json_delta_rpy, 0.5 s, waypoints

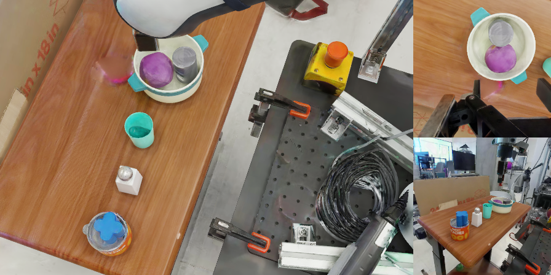R 551 -72 167, 2 -2 -100, -41 91 -3, 69. Camera 304 309 870, 13 -32 -94, -93 -37 0

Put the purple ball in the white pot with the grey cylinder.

{"arm": {"position": {"x": -7.4, "y": 5.6, "z": 1.4}, "rotation": {"roll": 1.2, "pitch": 0.8, "yaw": 1.2}, "grip": 0.78}}
